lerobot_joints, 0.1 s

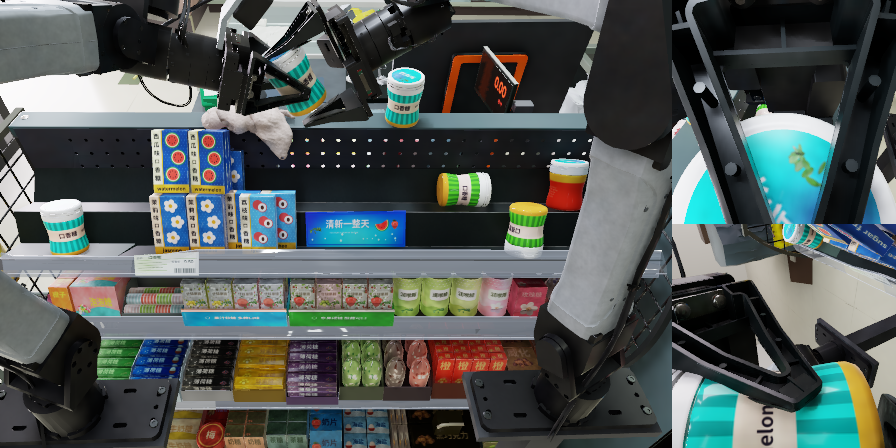R joints 27 100 91 -54 -62 41, 275 28 270, -21 88 -42, -8 -44 -89, 90. L joints -20 78 60 -18 58 23, 279 26 273, 12 -95 -30, -98 -16 13, 49. Camera -244 -3 551, 71 -3 -70, -3 -100 1
{"right_j1.pos": 27.0, "right_j2.pos": 99.6, "right_j3.pos": 91.0, "right_j4.pos": -54.2, "right_j5.pos": -62.2, "right_j6.pos": 40.7, "right_grip.pos": 92, "left_j1.pos": -20.1, "left_j2.pos": 77.7, "left_j3.pos": 60.4, "left_j4.pos": -17.8, "left_j5.pos": 57.9, "left_j6.pos": 23.1, "left_grip.pos": 50}

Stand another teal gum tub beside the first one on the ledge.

{"right_j1.pos": 25.7, "right_j2.pos": 100.1, "right_j3.pos": 92.6, "right_j4.pos": -56.6, "right_j5.pos": -62.3, "right_j6.pos": 38.1, "right_grip.pos": 92, "left_j1.pos": -20.1, "left_j2.pos": 77.7, "left_j3.pos": 60.1, "left_j4.pos": -18.6, "left_j5.pos": 57.4, "left_j6.pos": 22.7, "left_grip.pos": 39}
